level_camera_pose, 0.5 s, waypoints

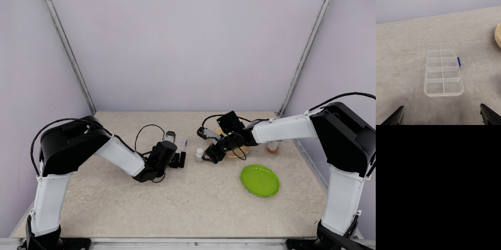R 87 584 525, -52 78 34, -55 0 -84, 66. L -69 611 555, 20 47 86, 97 2 -24, 91. Camera 653, 0 63 77, 100 0 0
R522646381448578534445500416066 L483653389520547586597502476091

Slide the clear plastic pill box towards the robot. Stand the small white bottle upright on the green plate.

R520645382446577534446500416065 L484651391520545587597501477091
